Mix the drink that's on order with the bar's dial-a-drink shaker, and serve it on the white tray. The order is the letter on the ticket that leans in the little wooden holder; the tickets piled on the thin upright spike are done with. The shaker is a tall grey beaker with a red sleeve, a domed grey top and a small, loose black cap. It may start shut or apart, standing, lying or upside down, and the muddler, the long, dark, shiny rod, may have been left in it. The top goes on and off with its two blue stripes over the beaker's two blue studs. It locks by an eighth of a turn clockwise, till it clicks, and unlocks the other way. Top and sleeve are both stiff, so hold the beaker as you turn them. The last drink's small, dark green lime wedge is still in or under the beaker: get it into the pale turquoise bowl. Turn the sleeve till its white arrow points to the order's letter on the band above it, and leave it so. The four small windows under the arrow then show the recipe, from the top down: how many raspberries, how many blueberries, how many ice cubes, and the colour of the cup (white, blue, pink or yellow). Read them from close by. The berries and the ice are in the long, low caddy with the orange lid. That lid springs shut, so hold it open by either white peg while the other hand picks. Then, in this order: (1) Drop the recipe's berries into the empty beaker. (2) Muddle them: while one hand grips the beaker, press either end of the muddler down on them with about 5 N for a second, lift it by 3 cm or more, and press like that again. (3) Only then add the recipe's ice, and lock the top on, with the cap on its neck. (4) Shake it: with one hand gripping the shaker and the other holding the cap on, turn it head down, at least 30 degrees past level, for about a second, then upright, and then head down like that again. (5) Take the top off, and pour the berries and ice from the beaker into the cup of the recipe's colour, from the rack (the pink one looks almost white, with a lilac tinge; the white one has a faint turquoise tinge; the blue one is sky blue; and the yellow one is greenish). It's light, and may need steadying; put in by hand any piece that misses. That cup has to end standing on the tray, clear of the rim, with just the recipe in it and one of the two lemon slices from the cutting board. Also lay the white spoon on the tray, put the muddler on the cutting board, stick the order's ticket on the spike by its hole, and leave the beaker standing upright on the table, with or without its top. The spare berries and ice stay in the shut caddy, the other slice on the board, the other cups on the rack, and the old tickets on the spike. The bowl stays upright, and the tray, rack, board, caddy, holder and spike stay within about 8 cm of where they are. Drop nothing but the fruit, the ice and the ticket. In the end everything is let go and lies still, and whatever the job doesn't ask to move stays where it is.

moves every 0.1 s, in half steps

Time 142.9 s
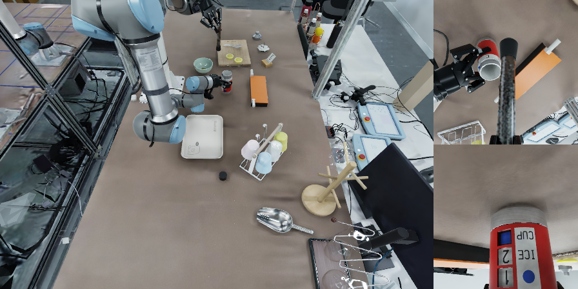C555 R519730539565543563431500572068 L503657551550577461579479558022

L502494498
hold
hold
hold
L504502496
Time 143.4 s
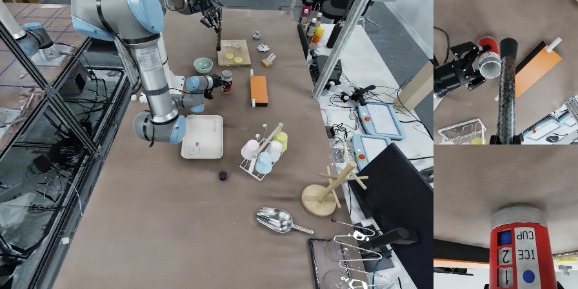C555 R519730539565543563431500572068 L503657551550577460579479558022

L512506481492496499490
L524516461484492498490
L538528443473488497490
L549538432463486496490
L556546427457484495490
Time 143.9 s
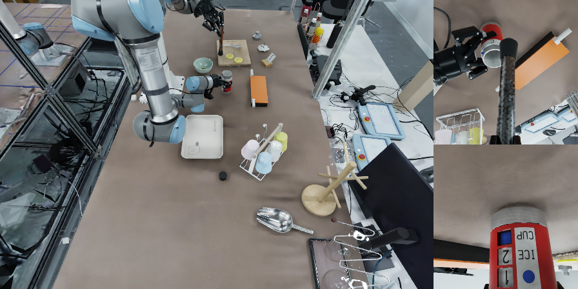C555 R519730539565543563431500572068 L507659544552572454576485563022

L559552433455484495490
L558552443455484495490
L551548456459486497490
L539538471470488497490
L526526483480492498490
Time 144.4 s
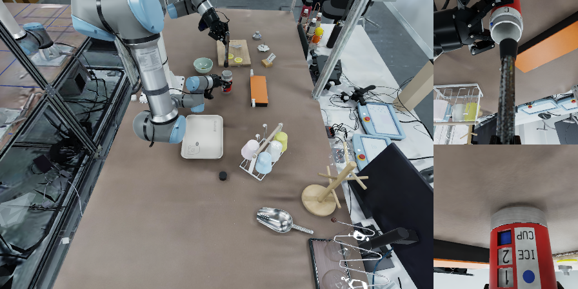C555 R519730539565543563431500572068 L515666536558560444571498570022

L515516492488496499490
L508508497494498501490
L504504500
hold
hold
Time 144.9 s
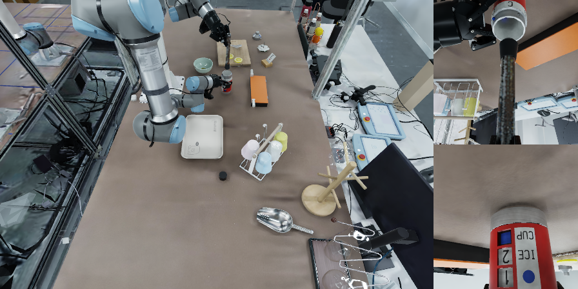C555 R519730539565543563431500572068 L516667535558558443570500571022

hold
L504536496
L505614491
L504688496
L498708502
L497668506
